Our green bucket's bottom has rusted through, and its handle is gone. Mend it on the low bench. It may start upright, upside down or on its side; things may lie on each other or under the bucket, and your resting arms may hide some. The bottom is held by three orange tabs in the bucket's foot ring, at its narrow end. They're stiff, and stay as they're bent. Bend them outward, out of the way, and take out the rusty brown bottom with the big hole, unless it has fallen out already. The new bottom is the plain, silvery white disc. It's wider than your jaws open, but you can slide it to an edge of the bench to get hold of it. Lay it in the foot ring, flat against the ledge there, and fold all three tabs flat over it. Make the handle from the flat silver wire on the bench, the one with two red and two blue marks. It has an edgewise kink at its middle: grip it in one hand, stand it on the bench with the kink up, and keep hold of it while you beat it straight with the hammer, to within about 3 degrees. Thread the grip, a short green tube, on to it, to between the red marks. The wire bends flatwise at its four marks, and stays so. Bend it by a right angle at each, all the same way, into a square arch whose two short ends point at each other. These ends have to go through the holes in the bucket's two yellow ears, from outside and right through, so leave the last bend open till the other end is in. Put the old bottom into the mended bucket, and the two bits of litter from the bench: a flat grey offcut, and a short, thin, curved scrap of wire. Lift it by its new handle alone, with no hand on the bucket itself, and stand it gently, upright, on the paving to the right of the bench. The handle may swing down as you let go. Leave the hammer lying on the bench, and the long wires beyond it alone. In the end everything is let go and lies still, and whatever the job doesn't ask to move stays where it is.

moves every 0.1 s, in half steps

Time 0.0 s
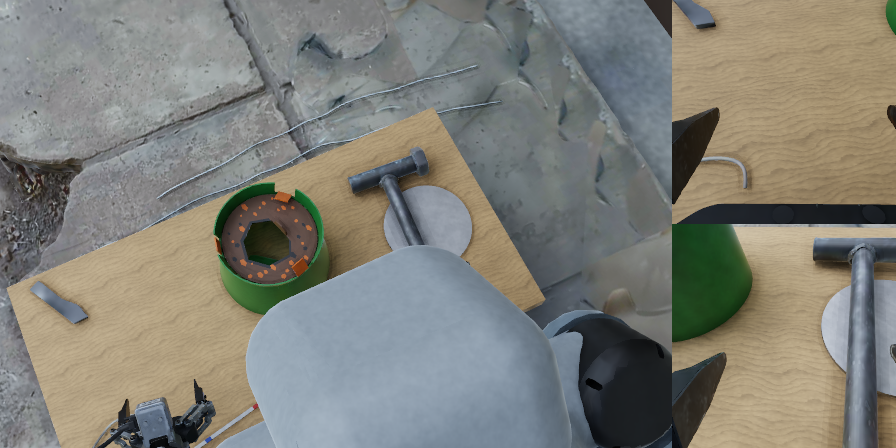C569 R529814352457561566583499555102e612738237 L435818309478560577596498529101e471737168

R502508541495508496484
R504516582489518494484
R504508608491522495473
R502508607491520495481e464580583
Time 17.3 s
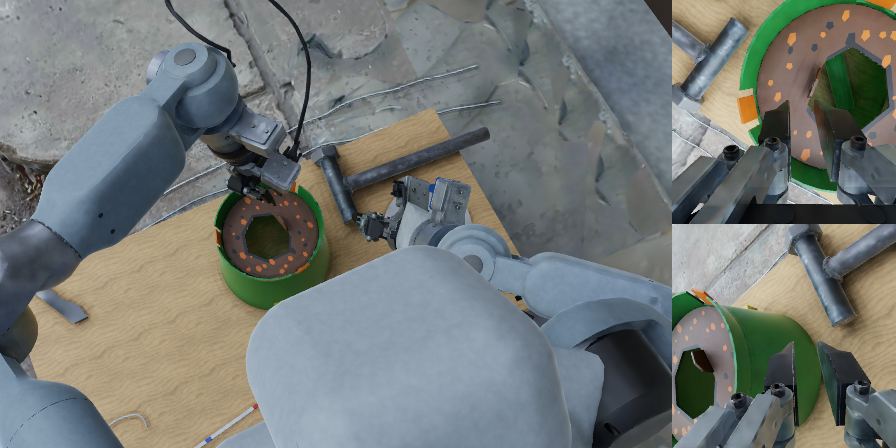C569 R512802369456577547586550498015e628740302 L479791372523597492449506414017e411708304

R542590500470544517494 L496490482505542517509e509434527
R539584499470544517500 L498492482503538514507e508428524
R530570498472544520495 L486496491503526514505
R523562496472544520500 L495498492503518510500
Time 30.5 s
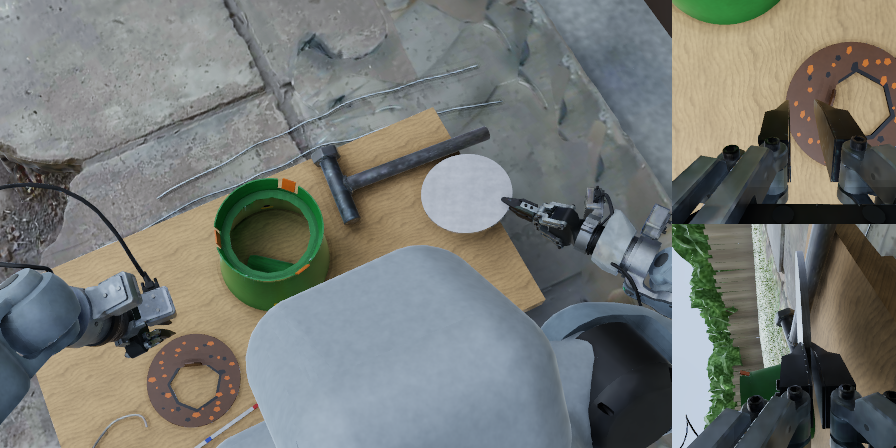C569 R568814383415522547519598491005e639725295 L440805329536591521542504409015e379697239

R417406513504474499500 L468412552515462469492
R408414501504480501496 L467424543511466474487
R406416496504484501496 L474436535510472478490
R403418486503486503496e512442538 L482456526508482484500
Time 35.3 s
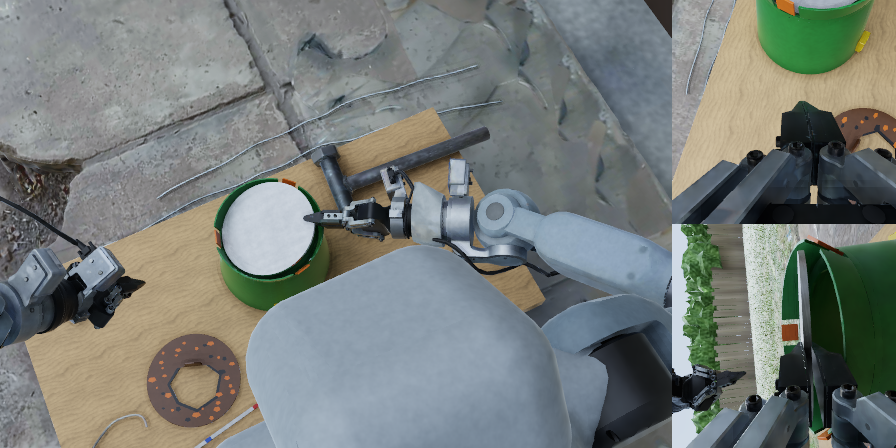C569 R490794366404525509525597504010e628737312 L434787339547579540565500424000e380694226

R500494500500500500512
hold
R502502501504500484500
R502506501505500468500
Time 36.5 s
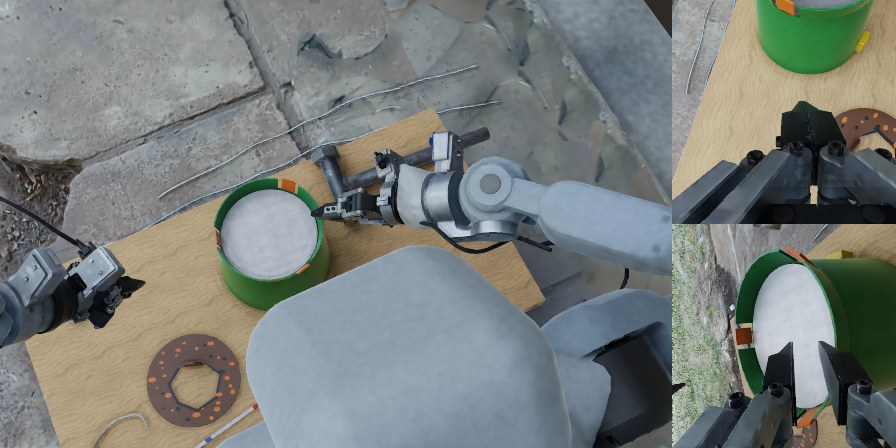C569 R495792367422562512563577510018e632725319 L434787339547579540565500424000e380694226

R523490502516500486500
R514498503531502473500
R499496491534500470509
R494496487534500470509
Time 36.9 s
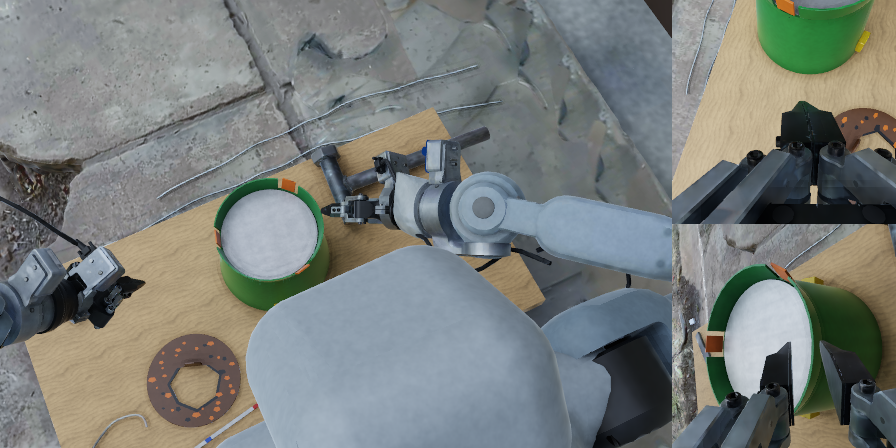C569 R499792369436572528577559524022e631726320 L434787339547579540565500424000e380694226

R495494492536500471511
R493494489534500470506
R493498489529500472508e457566495
R491498488525500477506e456562493
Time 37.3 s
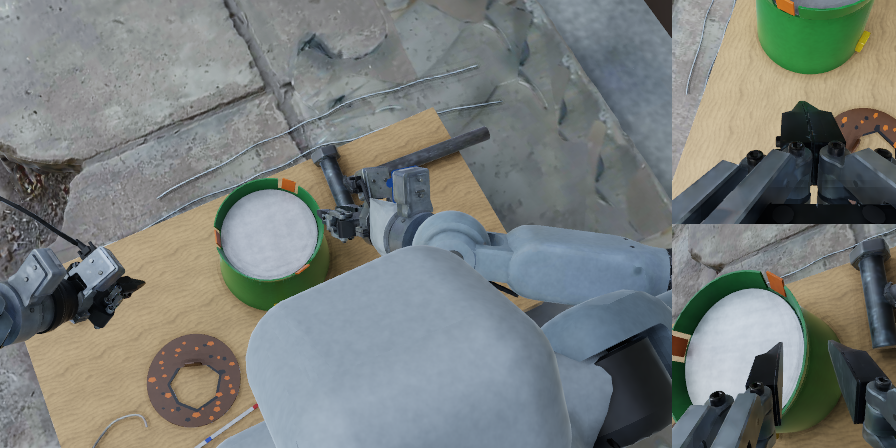C569 R499792369453574547588534534032e624736320 L434787339547579540565500424000e380694226

R496500492519500483500
R495502490512500490500
R499502496506500494500
R498502495
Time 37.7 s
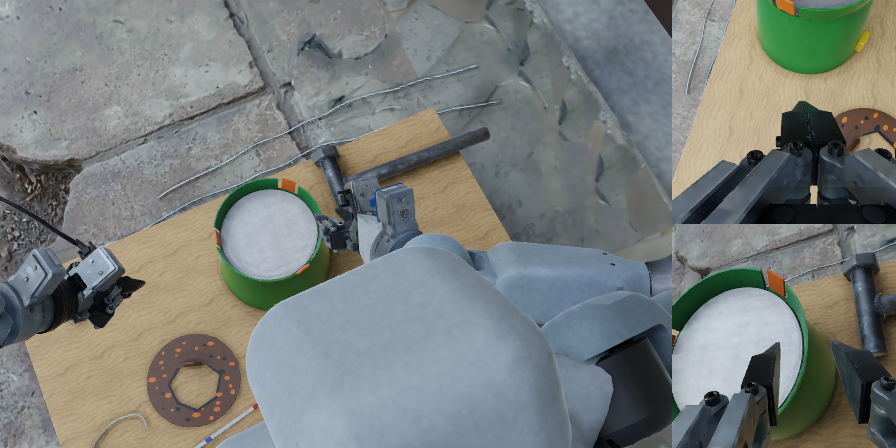C569 R498792367458573553590525536035e620742319 L434787339547579540565500424000e380694226

hold
hold
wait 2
R494518511498498499495
R488528521500498500495
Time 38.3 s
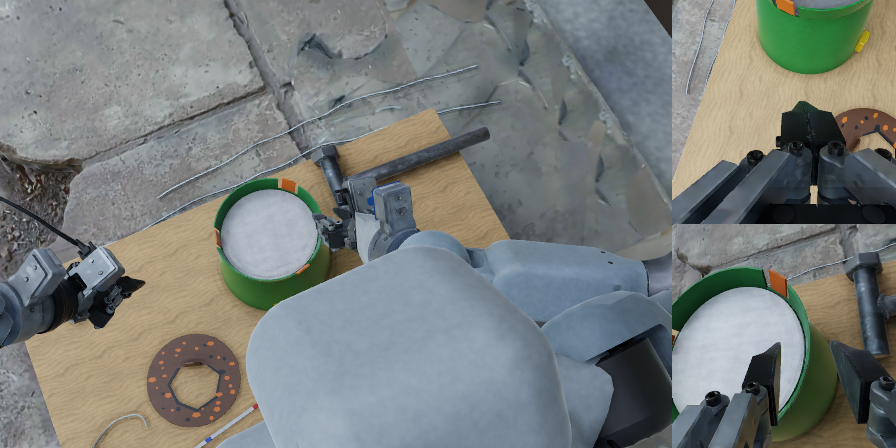C569 R497793369457574553589525537033e619742320 L434787339547579540565500424000e380694226

R489530526
R491526518500498500500
R493520514500498500489
R495516515501500498490
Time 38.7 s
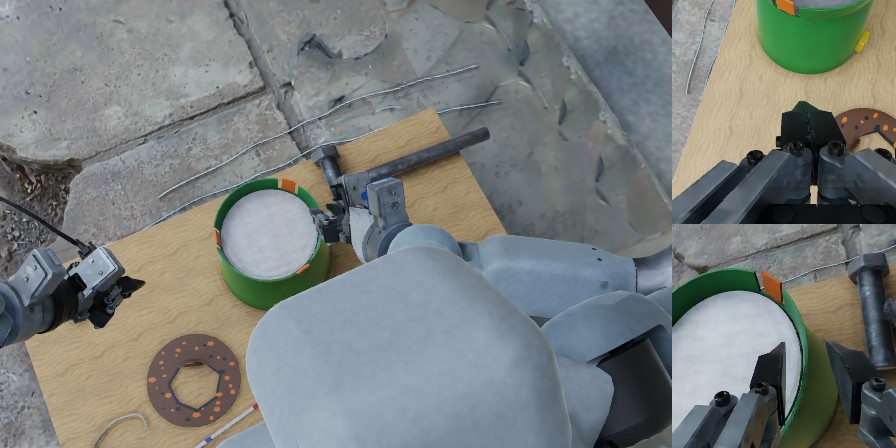C569 R495798372457574552589525538025e617744320 L434787339547579540565500424000e380694226

R492514510501500498493
R494512511
R495512509
R494512511
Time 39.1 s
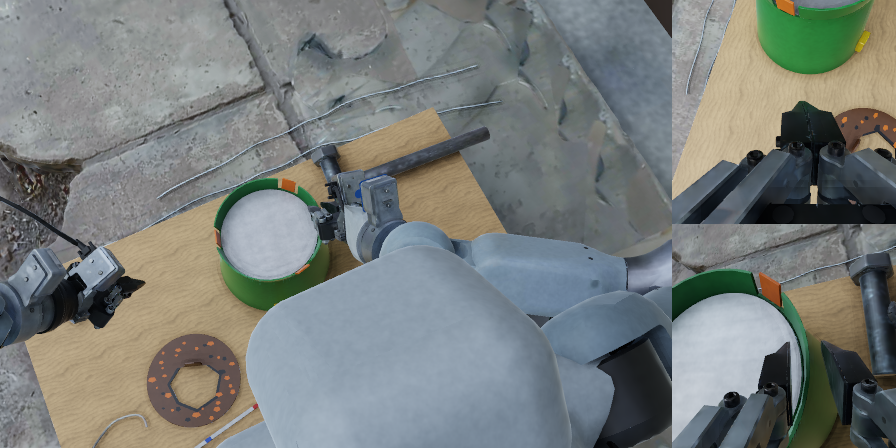C569 R494800374457574552589524538021e616745321 L434787339547579540565500424000e380694226

R495510509
R498506506500500500479
R499502502500500500479
R500502500500500500488
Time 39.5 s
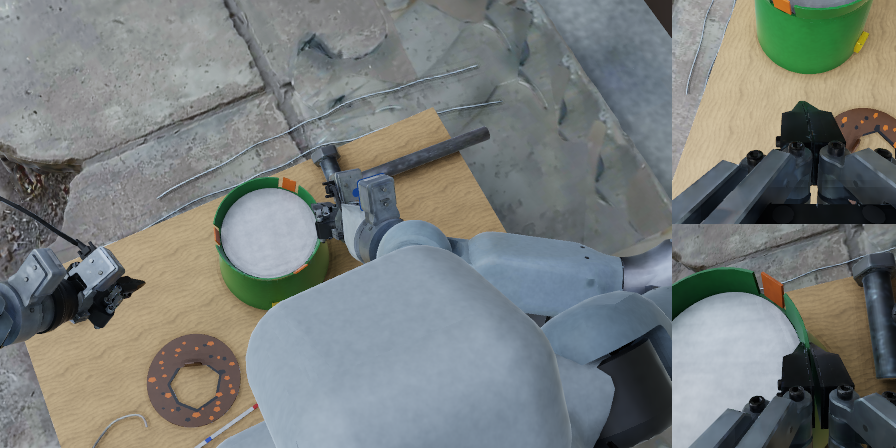C569 R493801375457574552589525538003e615746321 L434787339547579540565500424000e380694226

hold
hold
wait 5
L538500505500508500500
L579502510497516501500
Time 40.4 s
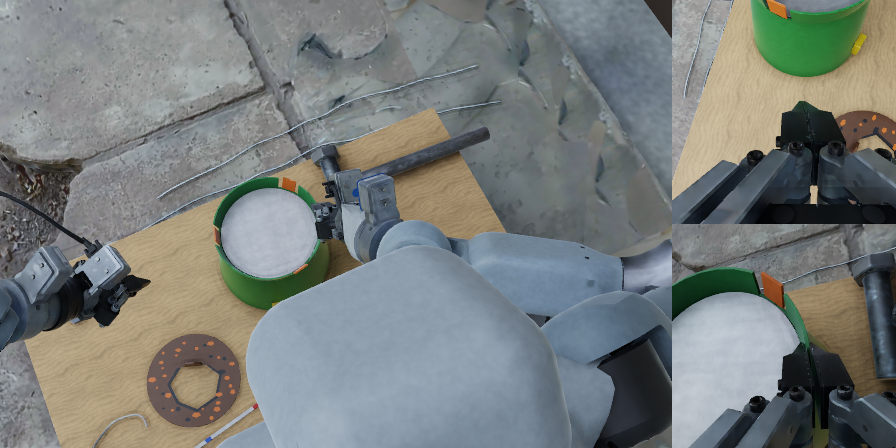C569 R493801375457574552589525538003e615746321 L438787340548579538562500422000e380694229

L605500510497520501500
L602500511499520502500
L601502509500522500500
L601502509500522500500
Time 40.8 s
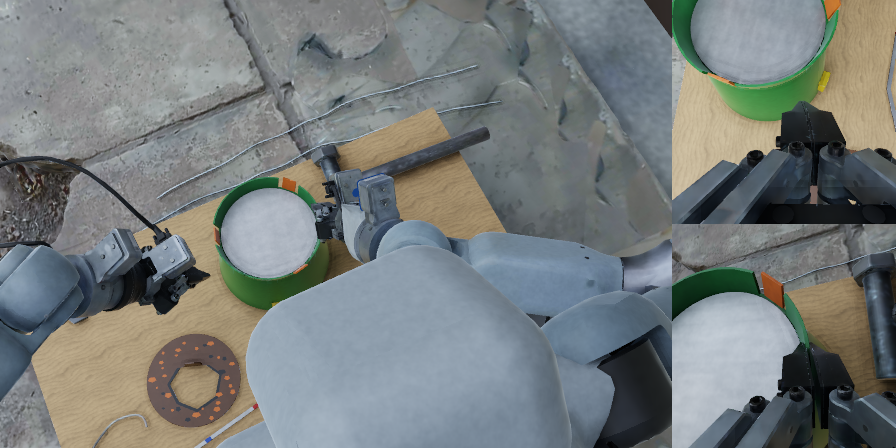C569 R493801375457574552589525538003e615746321 L457788342552580531552500414000e379697241

L598502510499520502500
L598502510499520504500
L598502510499520502500
L598500512499520502500
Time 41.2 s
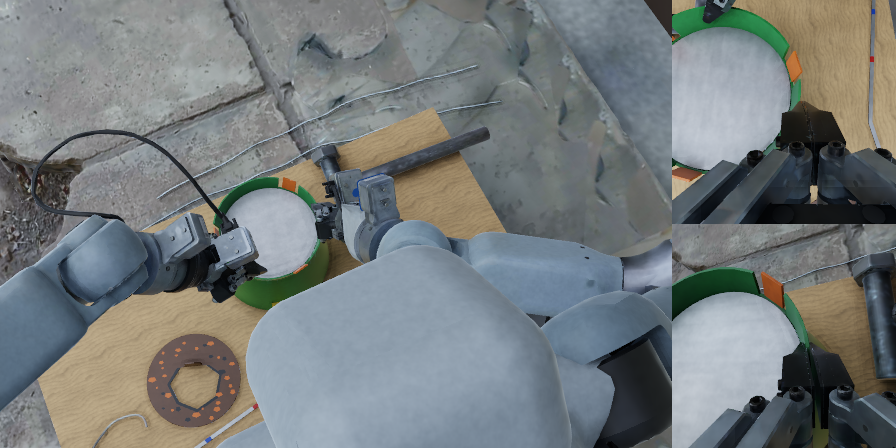C569 R493801375457574552589525538003e615746321 L479788344555581522537500407000e382702260

L583502511497518501500
L572502511499514502500
L548502509499510502500
L537500505500508500500
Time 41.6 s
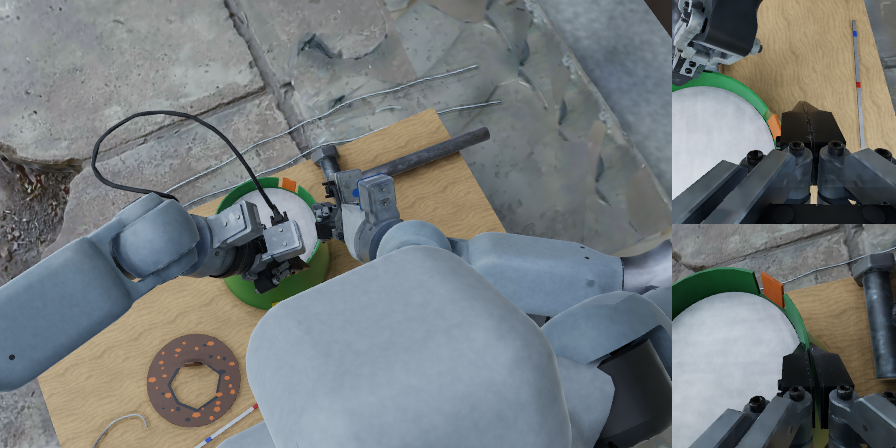C569 R493801375457574552589525538003e615746321 L492789345556582516529500404000e387704272

L515500505e506484524
L503500503e502482513
L495500502
hold
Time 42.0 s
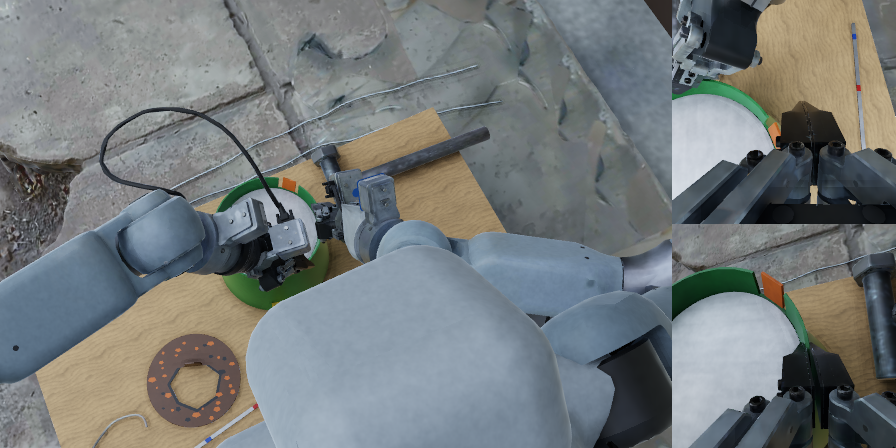C569 R493801375457574552589525538003e615746321 L494788346556582516527500404000e387702275

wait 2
L497532501
L495562502
L494568500
L496554501
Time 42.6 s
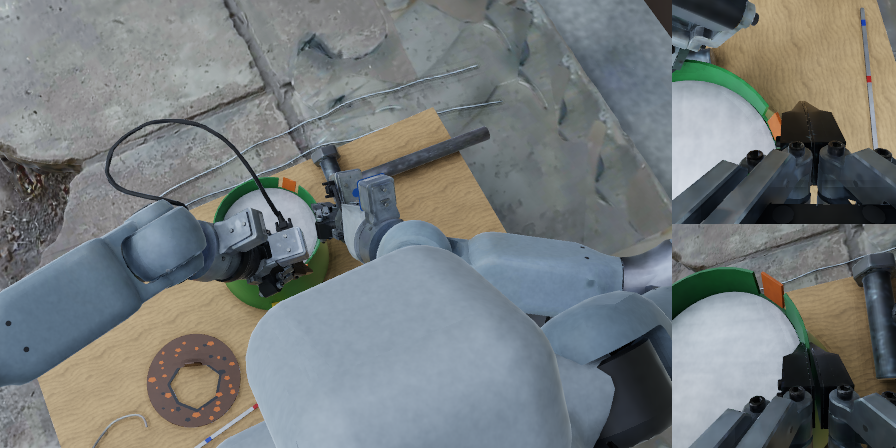C569 R493801375457574552589525538003e615746321 L493798346556582516527500404000e388705276

L489530513e505496515
L482512521e503484516
L474502531
L475502529
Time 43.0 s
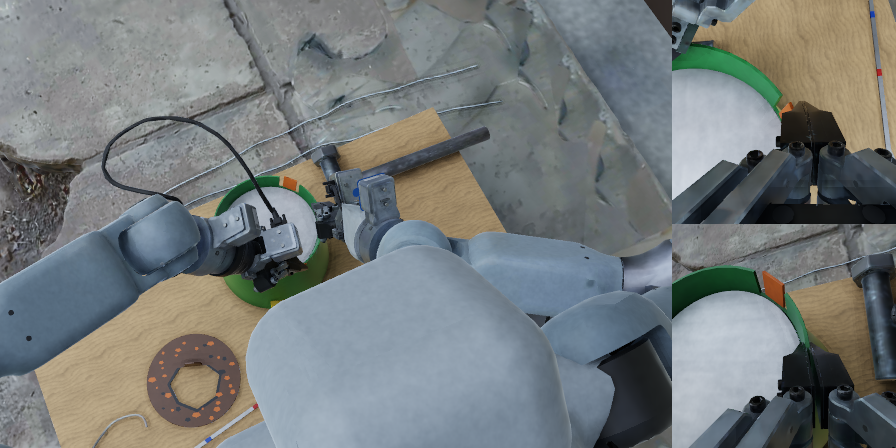C569 R493801375457573553589525538003e615746321 L491800349557581514526499403000e389704278

L469508533
L464512536
L473520522
L483522511
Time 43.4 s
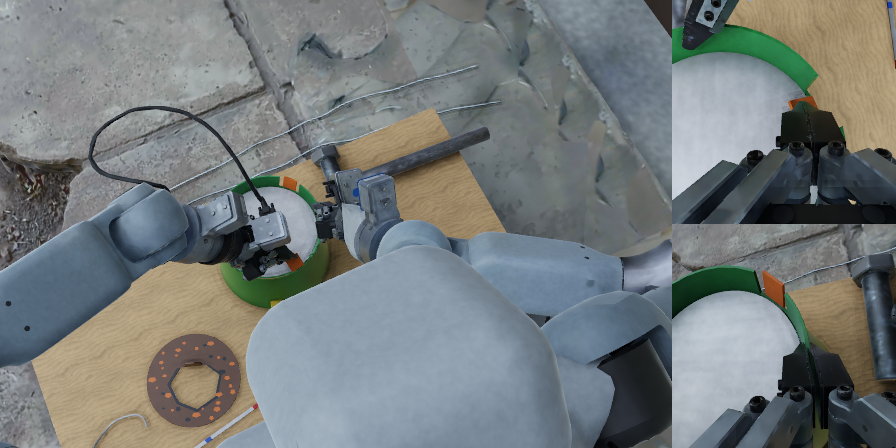C569 R493801375457573553589525538003e615746321 L487802354557581515527499404000e390704279

L488526504
L490528498
L492520497
L493514495
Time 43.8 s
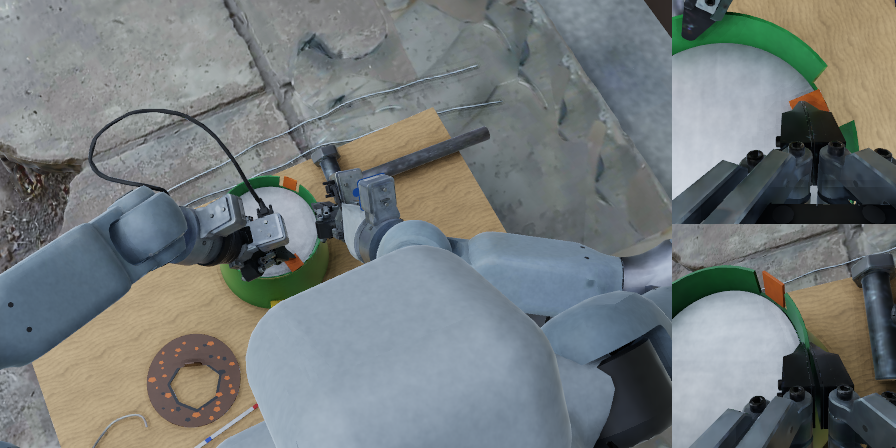C569 R493801375457573553589525538003e615746321 L486804354557581516527500404000e390704280

L495474496
L496436499e491460497
L504442548498500506500
L505474591498502510500
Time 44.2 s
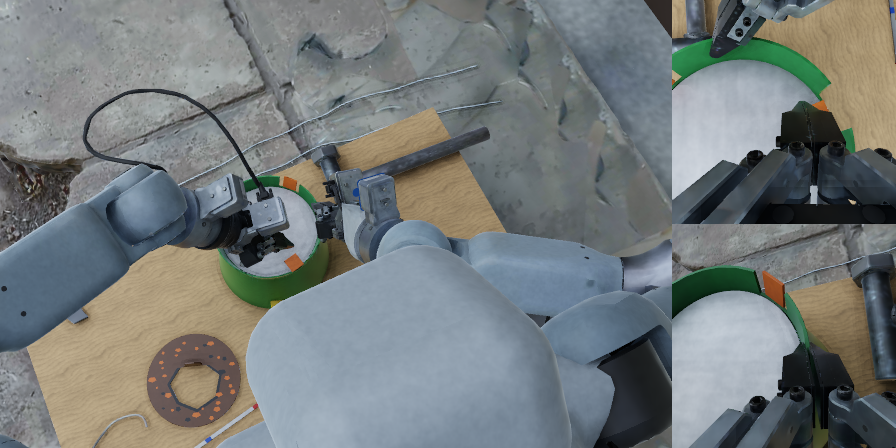C569 R493801375457573553589525538003e615746321 L486797356555583514527499404000e390700282

L501494615500500511500
L494498623500498511500
L493500621498498512500
L493500621498498512500
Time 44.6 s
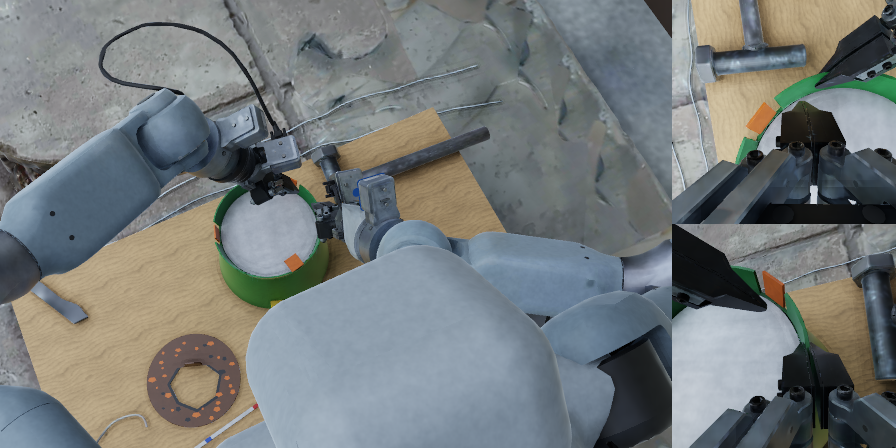C569 R493801375457573553589525538003e615746321 L487796381548587512526499403000e404698300

L490520579499498508500
L488542538
L486536493
L488514474
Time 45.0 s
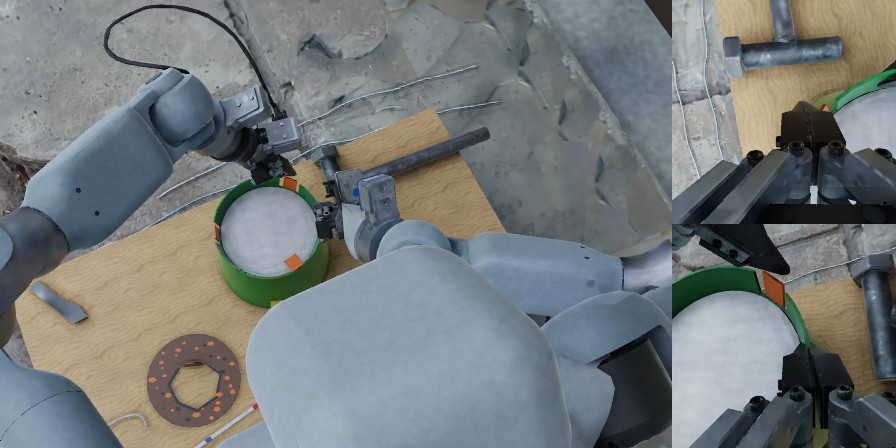C569 R493801375457574553589525538003e615746321 L485801387546588512527500404000e409700305

L488502468
L488504464
L486510461
L486514463
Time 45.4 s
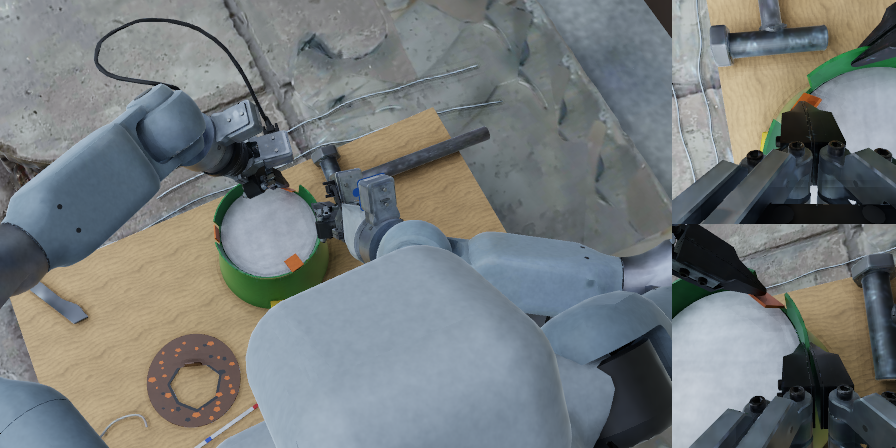C569 R493801375457574553589525538003e615746321 L483801382546588513527500404000e405699301

L491520473
L493524483
L497528490
L498530495
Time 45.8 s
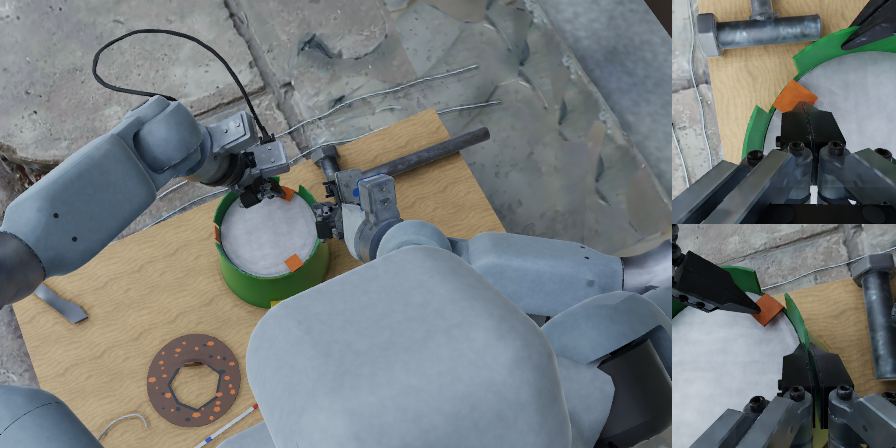C569 R493801375457574553589525538003e615746321 L482803380546588513527500404000e404700300

L497522497
L498516495
L498488495
L499458497
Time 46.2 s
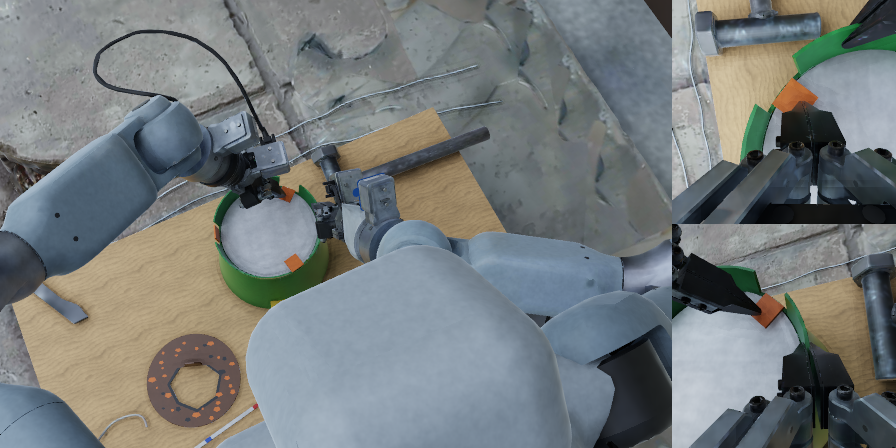C569 R493801375457574553589525538003e615746321 L482804380546588512527500404000e404700300

L499450502
L504456508
L502480501
L503492499e499486502
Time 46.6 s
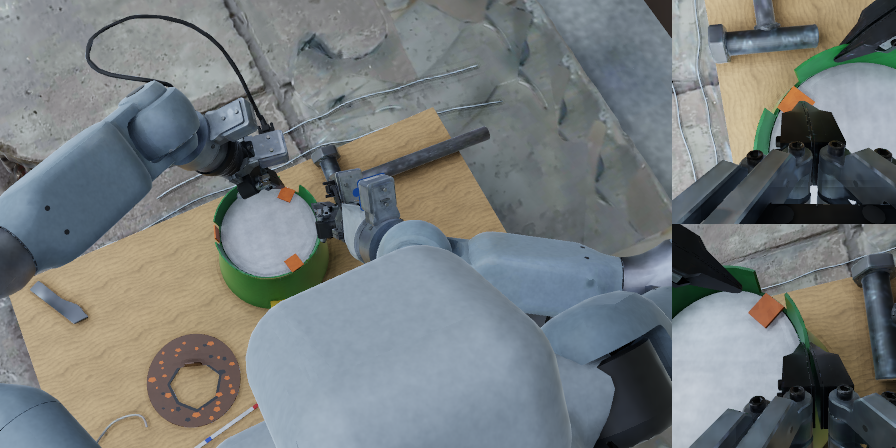C569 R493801375457574553589525538003e615746321 L482796380545588512527499404000e403696300

Le499488502
hold
hold
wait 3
L461500478501498504500
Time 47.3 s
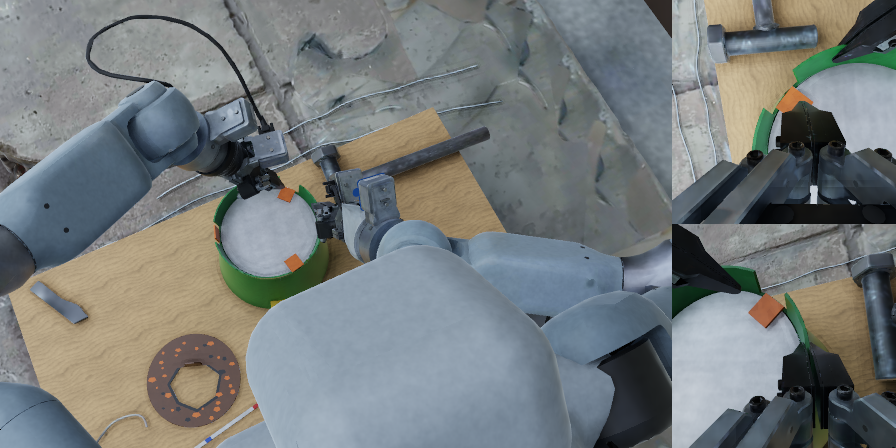C569 R493801375457574553589525538003e615746321 L481796379545588512527500404000e402694299

L423500453499498508500
L400502442496496511500
L407500439496498511500
L409500440496498511500
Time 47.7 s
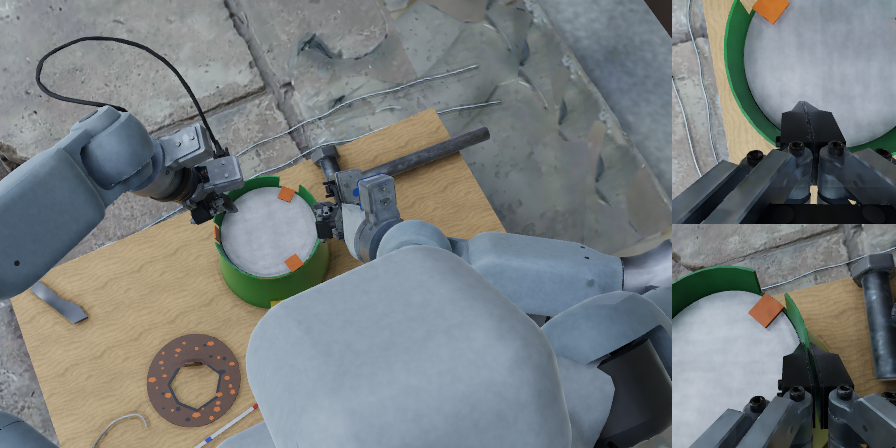C569 R493801375457574553589525538003e615746321 L462796369538592512529500404000e393690288

L411502440496498511500
L445522463497500508500
L479540482
L510530495
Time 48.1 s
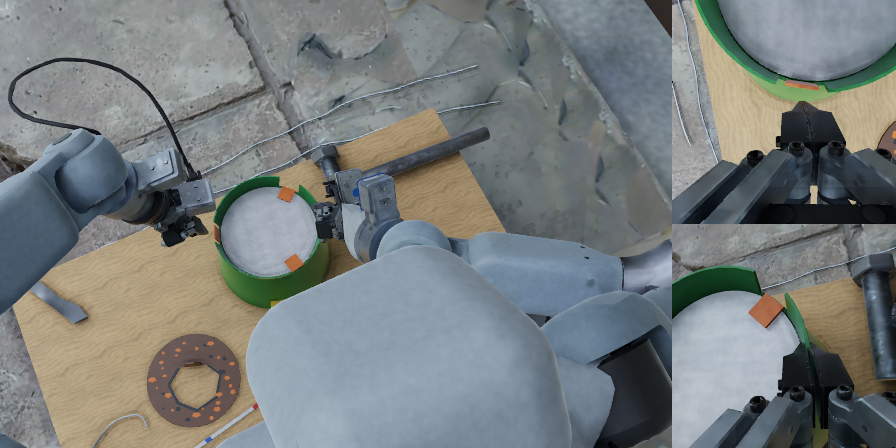C569 R493801375457574553589525538003e615746321 L453800362534593510529500404000e390688283

L522512499
L532500505
L535500504
L539504503
